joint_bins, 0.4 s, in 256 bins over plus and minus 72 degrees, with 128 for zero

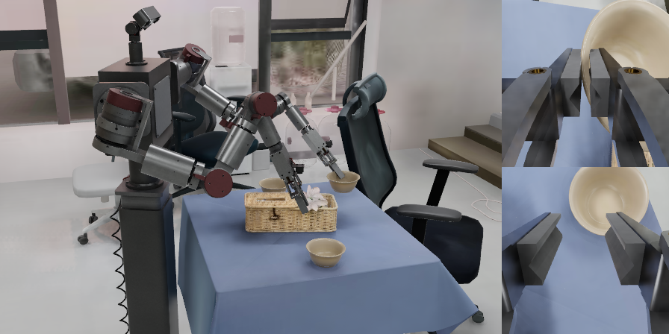R joints 160 -81 -103 -81 14 122 28, 514 -227 169, 44 0 -90, 0 -100 0, 33. L joints 31 87 -45 -67 -18 74 -78, 641 178 123, 63 -20 -75, 20 -90 40, 5. Camera 517 -1773 857, -10 93 -34, 99 11 0

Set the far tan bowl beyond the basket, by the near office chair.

128 128 128 128 128 128 128 105 125 140 135 166 131 102 123 0
